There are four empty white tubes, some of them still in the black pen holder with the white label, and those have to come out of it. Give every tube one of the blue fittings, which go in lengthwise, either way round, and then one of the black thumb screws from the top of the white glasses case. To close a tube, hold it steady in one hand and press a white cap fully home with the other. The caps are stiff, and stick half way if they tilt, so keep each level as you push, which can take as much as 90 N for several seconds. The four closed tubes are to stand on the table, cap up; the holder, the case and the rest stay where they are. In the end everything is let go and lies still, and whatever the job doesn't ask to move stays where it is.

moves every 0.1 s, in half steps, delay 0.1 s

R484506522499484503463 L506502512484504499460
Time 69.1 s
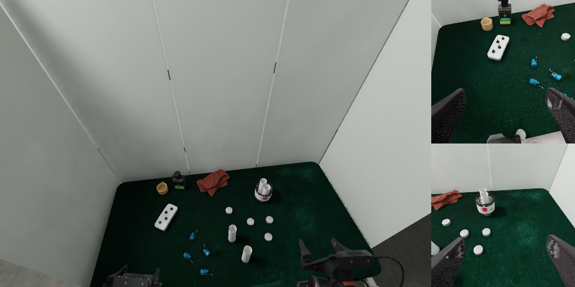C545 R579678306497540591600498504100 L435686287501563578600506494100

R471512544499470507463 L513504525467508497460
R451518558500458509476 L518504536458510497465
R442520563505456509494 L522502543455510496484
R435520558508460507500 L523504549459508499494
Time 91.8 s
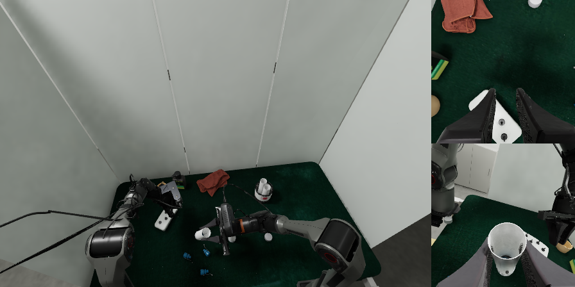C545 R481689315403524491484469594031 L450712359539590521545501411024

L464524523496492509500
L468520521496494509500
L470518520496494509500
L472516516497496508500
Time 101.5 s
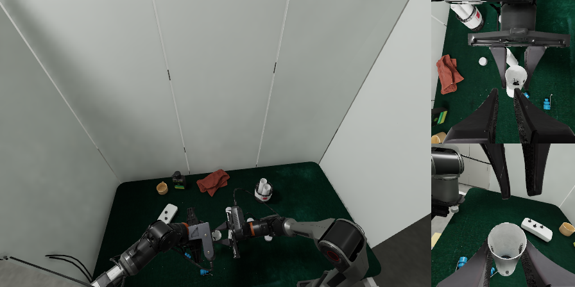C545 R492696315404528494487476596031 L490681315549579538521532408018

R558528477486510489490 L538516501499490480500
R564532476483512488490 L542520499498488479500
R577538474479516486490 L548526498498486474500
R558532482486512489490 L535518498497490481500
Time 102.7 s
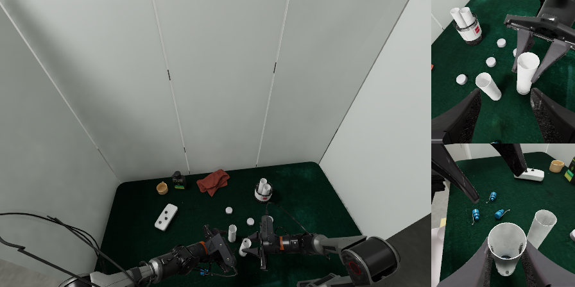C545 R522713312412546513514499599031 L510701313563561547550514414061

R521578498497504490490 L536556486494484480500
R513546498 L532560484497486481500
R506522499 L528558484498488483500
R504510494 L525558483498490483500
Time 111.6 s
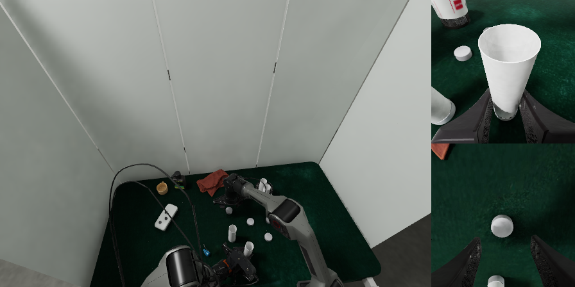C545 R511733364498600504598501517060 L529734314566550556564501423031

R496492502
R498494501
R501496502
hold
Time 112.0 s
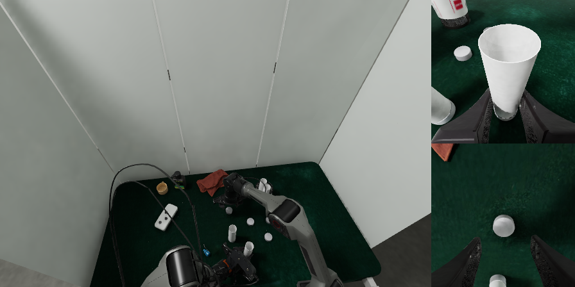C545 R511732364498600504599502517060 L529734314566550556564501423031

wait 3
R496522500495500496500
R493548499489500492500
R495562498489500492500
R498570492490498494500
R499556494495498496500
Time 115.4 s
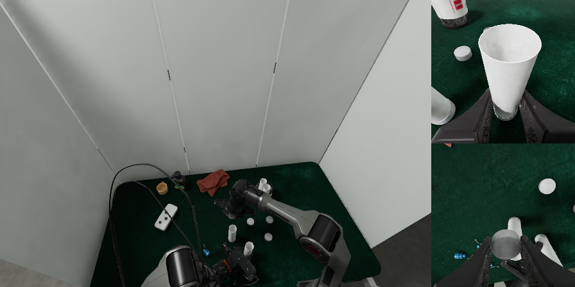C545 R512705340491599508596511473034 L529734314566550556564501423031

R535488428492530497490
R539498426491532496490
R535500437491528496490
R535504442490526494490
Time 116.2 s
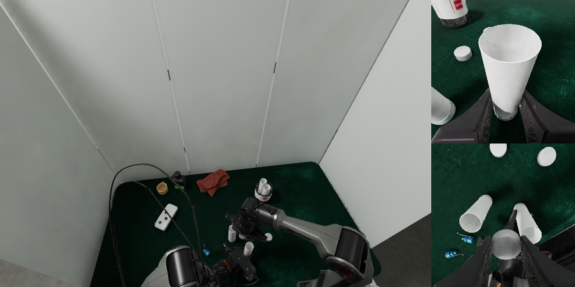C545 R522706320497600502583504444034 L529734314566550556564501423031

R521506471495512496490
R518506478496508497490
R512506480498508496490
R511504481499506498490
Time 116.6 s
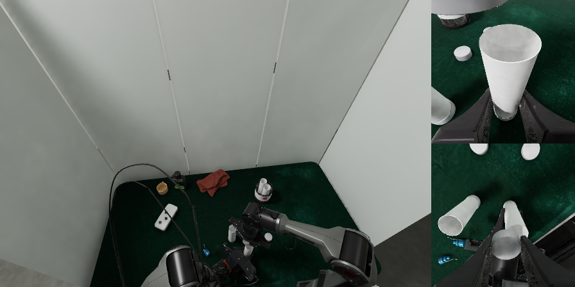C545 R526709315501600499579499438034 L529734314566550556564501423031

R510502484500506500490
R509502487500506500490
R507502487
R504498491
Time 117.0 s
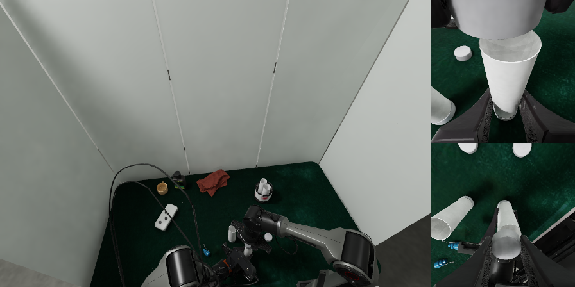C545 R527710314501600499577498436034 L529734314566550556564501423031

R504496494
R501494497
R501492497
R501492497
R501492497
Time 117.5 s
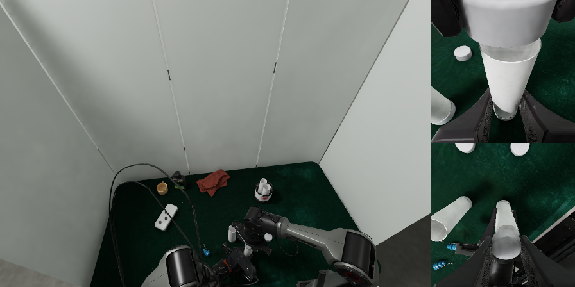C545 R527711313501600499576498435034 L529734314566550556564501423031

R501494497
R501498497
hold
hold
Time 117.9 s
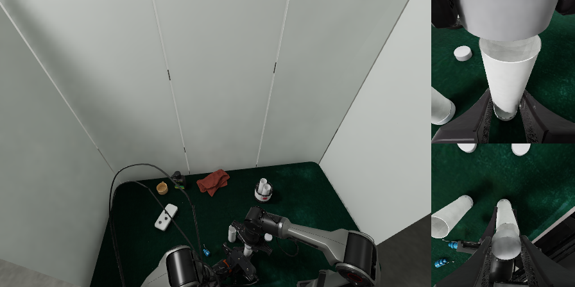C545 R527710313500600500576499435034 L529734314566550556564501423031

hold
R506504499
R511508499
R509514500
R504518503
R498514505
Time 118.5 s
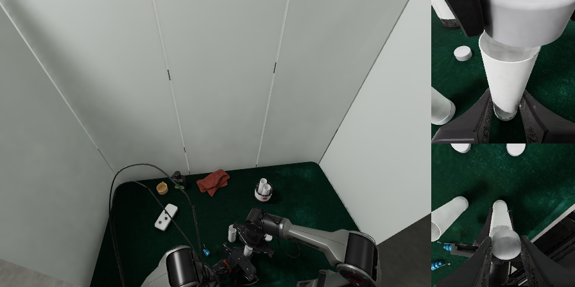C545 R529711312502600498576497435034 L529734314566550556564501423031

R496510506
R496508506
R498510505
R498514505
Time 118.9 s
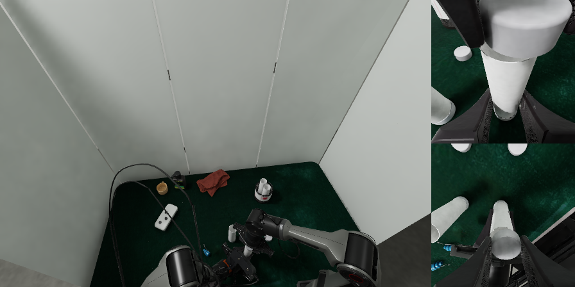C545 R528712312501600499576499435034 L529734314566550556564501423031

R498520505
R498526505
R498530505499502498490
R500526504
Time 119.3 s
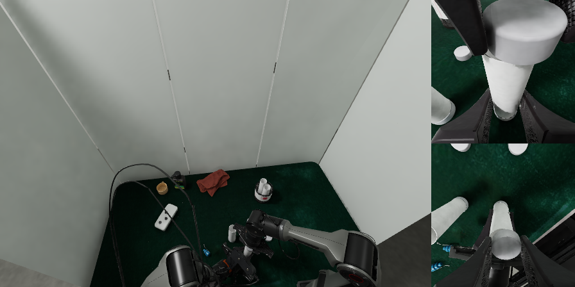C545 R528713312500600500576499435034 L529734314566550556564501424031

R502534504
R502540504
R504540503
R504546503495500496490
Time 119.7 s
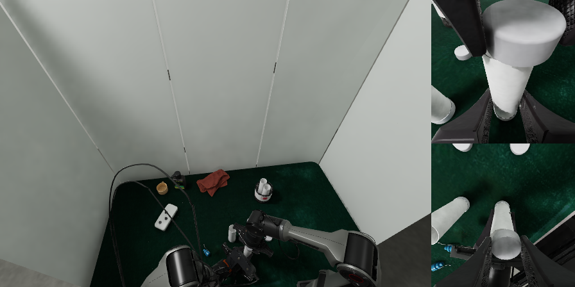C545 R528713312500600500576500435034 L529734314566550556565500424031

R503554501495500496490
R502550504495502496490
R502554504
R504562503495502496490
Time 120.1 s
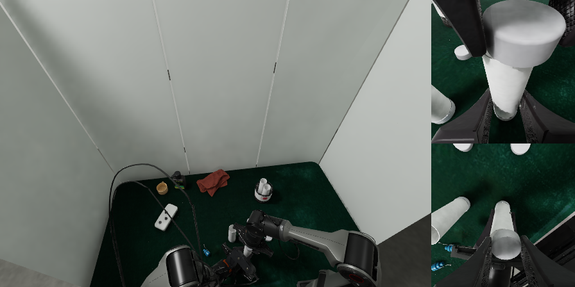C545 R528713312499600500576501435034 L529734314566550556565500424031

R503560501495502496490
R503568501495502496490
R504576500495502494490
R504574500495502494490
R500500500500500500490
hold
R502510499
R503516501
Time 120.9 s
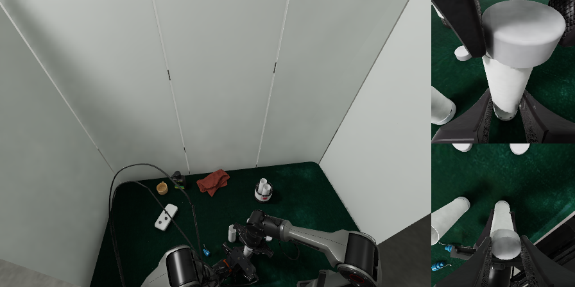C545 R528713312499600500576501435034 L529734314566550556565501424031

R503516501
R503508501
R501498502495500496490
R501492502495500494490
R499484503495500494490
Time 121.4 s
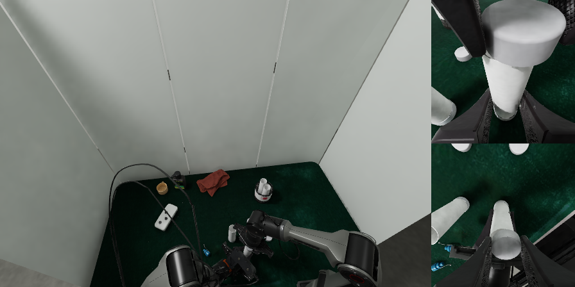C545 R528713312500600500576499435034 L529734314566550557563504423031

R498486505495500496490 L499502498495498496490
R501490506 L499502498495496496490
R501496506 L500500500496498497490
R500500504 L498500501
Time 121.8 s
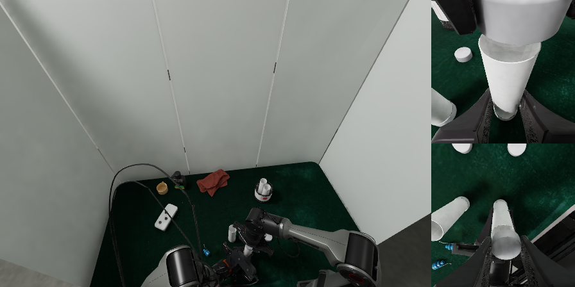C545 R528710312502600499576498435034 L529734314566550556564503423031

R498502505
R498504505
R497504504
R497504504
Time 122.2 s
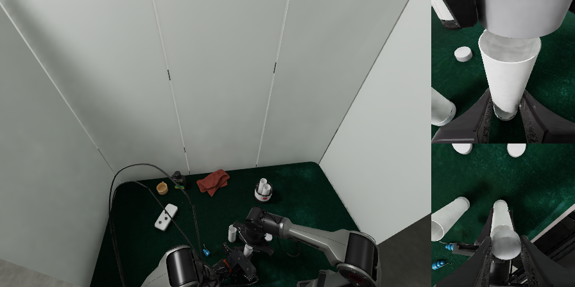C545 R528710312502600499576498435034 L529734314566550556564502423031

R499502503
hold
hold
hold
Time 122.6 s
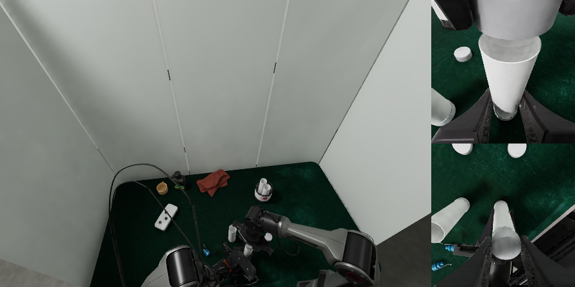C545 R528710313502600498576497435034 L529734314566550556564502423031

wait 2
R498504501
R496508502
R498512501
R496514502
R496514502
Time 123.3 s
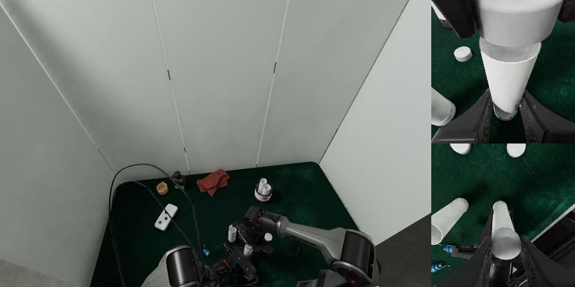C545 R528711313503600497576496435034 L529734314566550556564502423031

R498512501
R500512500
R500512500
R500516500
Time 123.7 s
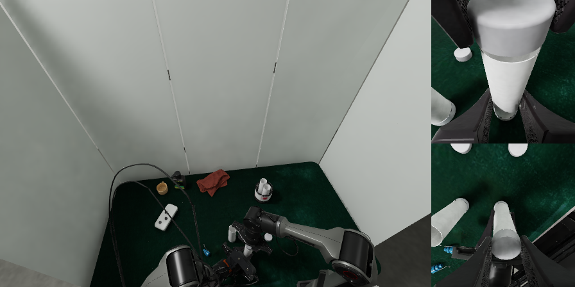C545 R528712313503600497576496435034 L529734314566550556564502423031

R500520500
R500524500
R500526500
R502522499
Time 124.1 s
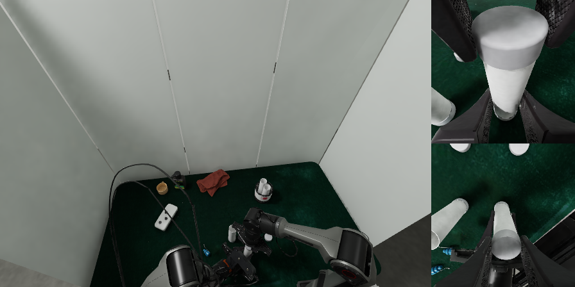C545 R528714313502600497576497435034 L529734314566550556564502423031

R504528500
R506536499501500497490
R505534497
R505542497
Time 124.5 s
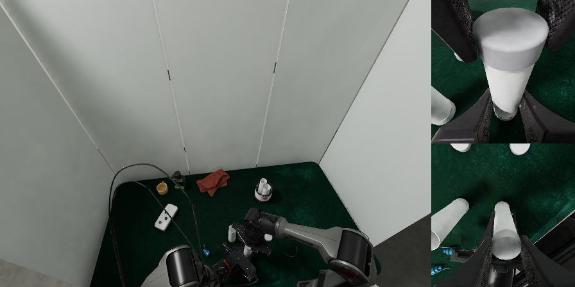C545 R528714313502600498576497435034 L529734314566550556564501424031

R505548497498500496490
R505546497
R505550497
R505554497
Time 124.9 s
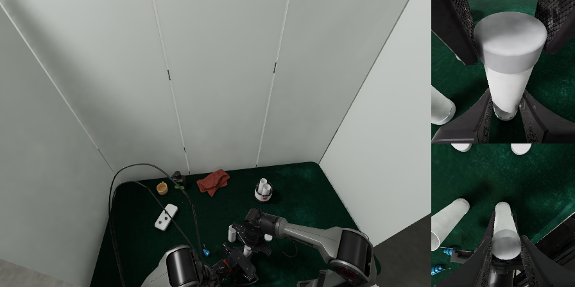C545 R528715313501600498576498435034 L529734314566550556565500424031

R505550497
R507556496497500495490
R507562496497500495490
R507560496497500495490
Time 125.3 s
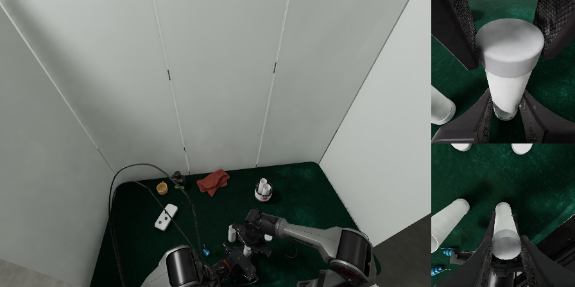C545 R527716313501600498576498435034 L529734314566550556565500424031

R507564496497500495490
R507570496496500493490
R507570496496500493490
R509576495496500493490
R500500500500500500490
hold
R504510498
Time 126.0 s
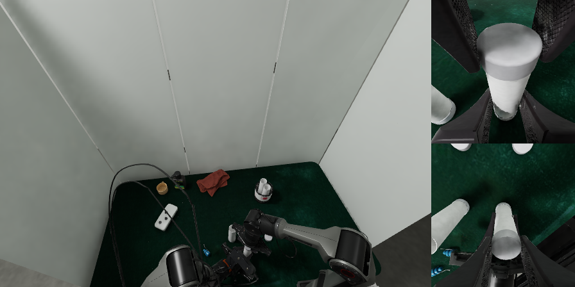C545 R527717313501600498576498435034 L529734314566550556565500424031

R504516498
R504516498
R502508499499500498524
R502498499499500498524
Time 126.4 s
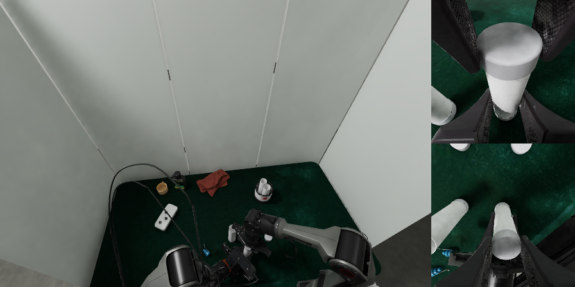C545 R528716313501600498576497435035 L529734314566550556564502423031

R502500499499500498520
L500502500493496495490
R497468504502496499500 L490474498491494496490
R494438505503494501500 L482446496489494497490
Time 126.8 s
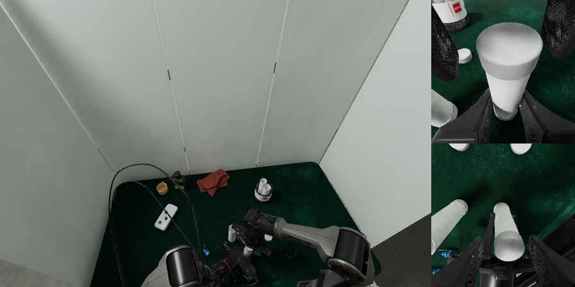C545 R527716313502600497576497435056 L529734314566550556563505422031

R490434512508484503500 L454448490487492500490
R488442515514476506500 L434464489485490501490
R485454519517472507500 L418484488484490504490
R482464522517470507500 L414492490483488502490
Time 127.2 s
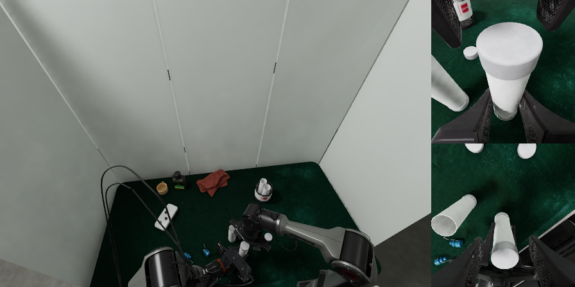C545 R526708315501600500580499440056 L521727311564554554564501423031

R480472523518468504500 L415492492482490500490
R480476523518468504500 L419490490483490497490
R479480524519466502500 L418488497483490493490
R475484526519466502500 L419486503486488489490
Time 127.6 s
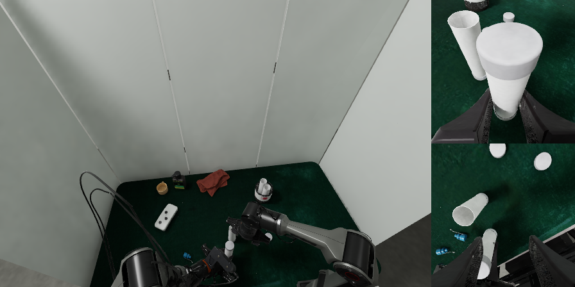C545 R523705318499600507589504454056 L506727310560561553569496427031

R473486527519466502500 L421486509487488488490
R470496529517464498500 L436476528491486487490
R466502531516462496500 L447464550494486483490
R471504526514466497500 L465466549496488484490
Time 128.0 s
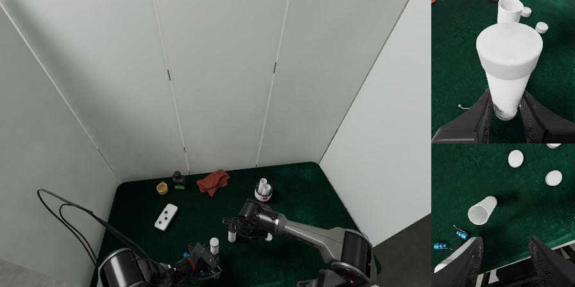C545 R520703322498599513595506471056 L493725313558562553573489433031

R472506525513468495500 L471468553497490486490
R472510525515468495500 L478466563498490487490
R472512528514468493500 L481458577503490487490
R470516529514466493500 L483458585505492488490
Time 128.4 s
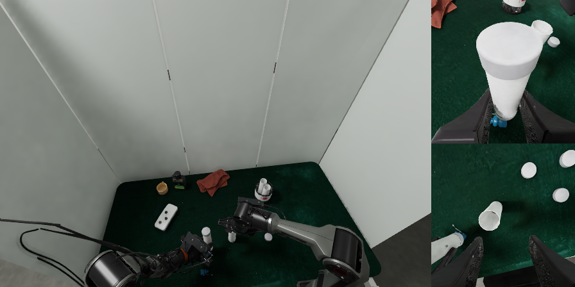C545 R517705325500598517599503487056 L487721321558559556577483438031

R469520527512466492500 L479460587506492490490
R469520527512466492500 L479466587506492490490
R476512519509476495500 L480480589505492493490
R483502511508486498500 L481492590504494495490
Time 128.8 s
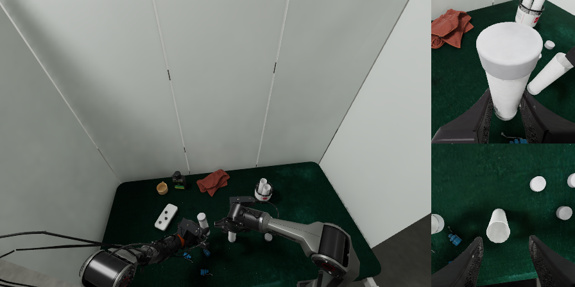C545 R514709329502598521600497503056 L483716335558555560578482441031

R488496506505492502500 L482494592504494495490
R488496504505494502500 L487498594507496496490
R491496505505496502500 L490502595509496495490
R491496505505496502500 L492506594510498497490
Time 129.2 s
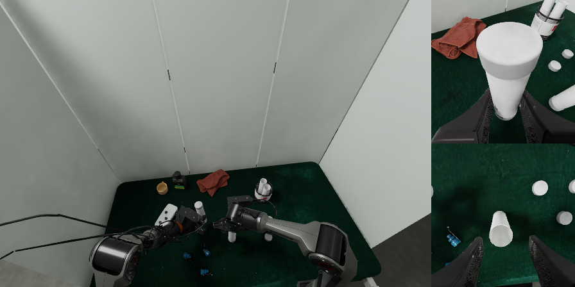C545 R513710330503598522600496506056 L479717349556554563580484443031

R493496504 L496512594512500501490
R494498501 L502518591513502504490
R496498500 L505522589514502506490
L507524588515502508490
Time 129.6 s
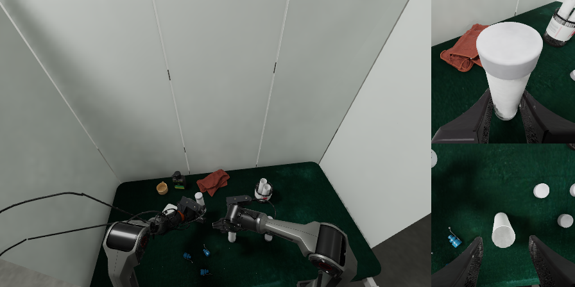C545 R512709330502597524600496508056 L478721363554553565580489442031

L506524582515500508490
L504522574514498506490
L504518561512498505490
L503510546508496503490
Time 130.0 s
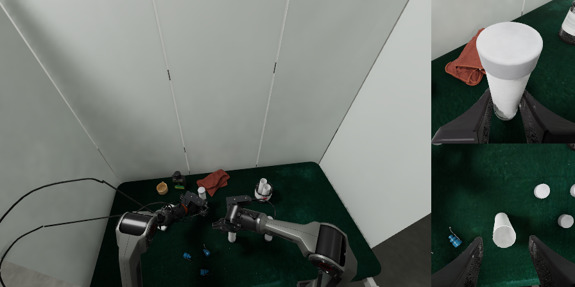C545 R512709330502597524600496508056 L479727374553551568580498439031

L502512530
L501514520
L502516513
L505512511
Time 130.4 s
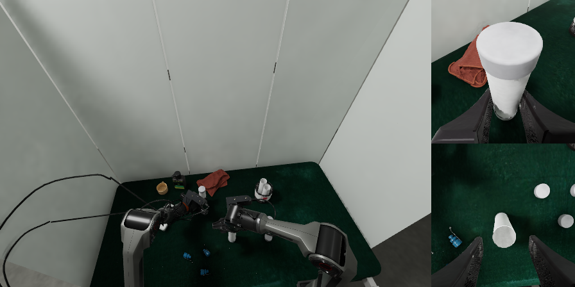C545 R512709330502597524600496508056 L478731377551552569580501440031

L508502512504500494490
L506500512504500494490
L507500514504498494490
L506502512504498495490
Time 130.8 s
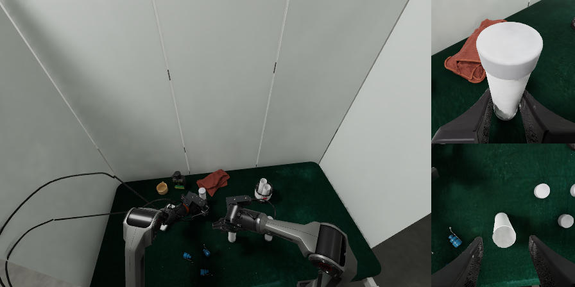C545 R512709330502597524600496508056 L478734377551552568580501440031

L506502512504498495490
L505500511
L505500509
L504502507
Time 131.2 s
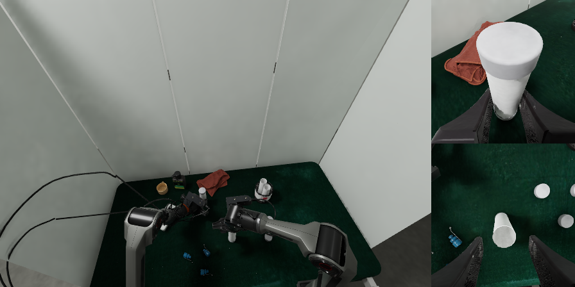C545 R512709330502597524600496508056 L478734378551551569580501440031

L504500507
L504500507
L503500505
L502502504
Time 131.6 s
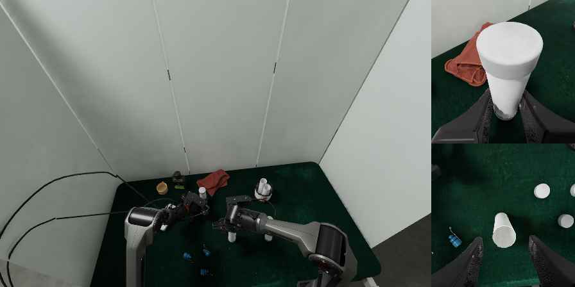C545 R512709330502597524600496508056 L479734378551550570580501440031

hold
hold
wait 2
L502500499500500500527
L502500499500500500527
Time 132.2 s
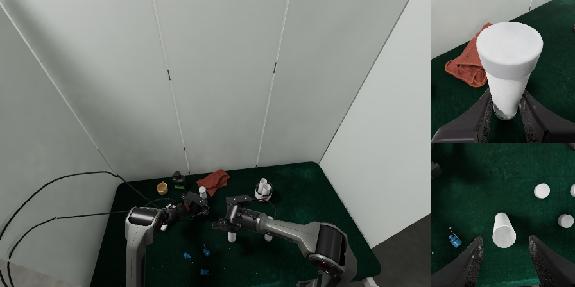C545 R512709330502597524600496508056 L479734379551550570581501441033

L502500499500500500523
hold
L498496501
L498496501
